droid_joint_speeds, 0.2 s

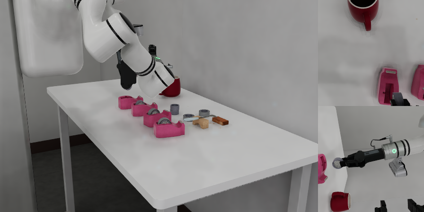R joints 18 94 42 64 -2 57 -229, 341 -16 240, 36 93 4, 3 -5 100, 45. L joints -70 -67 -17 -103 104 -56 277, 317 171 115, 13 -5 -99, 9 -99 7, 18. Camera -184 -1149 440, 42 86 -29, 90 -44 0

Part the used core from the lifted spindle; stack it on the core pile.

[0.00, 0.00, 0.00, 0.00, 0.00, 0.00, 0.00, 0.26, 0.18, 0.26, -0.34, 0.33, -0.88, 0.10, -0.33, 1.00]
